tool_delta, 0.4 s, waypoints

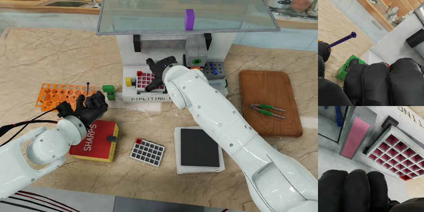R 5 677 414, -28 96 -1, 1 -1 -100, 89, tips -67 -86 183, -53 -211 202, -24 -119 108, -11 -113 98, 0 -120 88. L -228 648 334, -42 20 89, 89 26 36, 37, tips -48 129 201, -38 170 196, -32 128 106, -16 126 95, -5 130 83. Camera 777, 1 91 41, 100 -1 0

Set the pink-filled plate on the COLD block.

R500499499500499501502t501500500i500500500r500500500 L500500500500500500499t500500500i500500500
